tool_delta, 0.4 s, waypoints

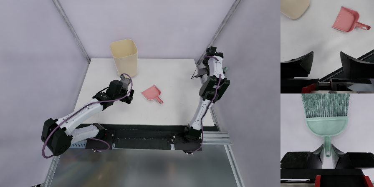R 613 636 554, 73 68 -2, 4 -1 100, 23. L -105 695 382, 40 66 63, 87 -5 -50, 96. Camera 835, -1 87 50, 100 1 0

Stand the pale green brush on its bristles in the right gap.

R521503536499497502477 L500500500500500500500
